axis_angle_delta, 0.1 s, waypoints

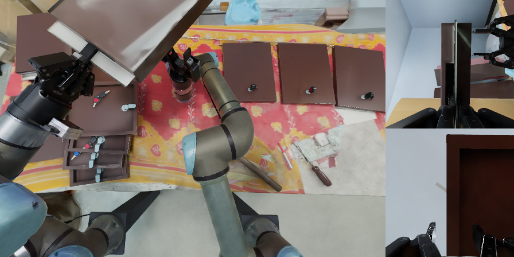R 600 10 383, 0 0 100, 57 82 0, 56. L 535 182 445, 82 -57 4, 4 -2 -100, 5. Camera 325 -34 730, 19 0 -98, 2 -100 0

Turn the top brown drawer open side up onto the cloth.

right position: 0.0 -0.1 1.6; rotation: 0.15 0.96 0.22 0.3; gripper: 5.5
left position: 0.0 0.1 0.1; rotation: -0.10 -0.31 -0.95 0.1; gripper: 0.0
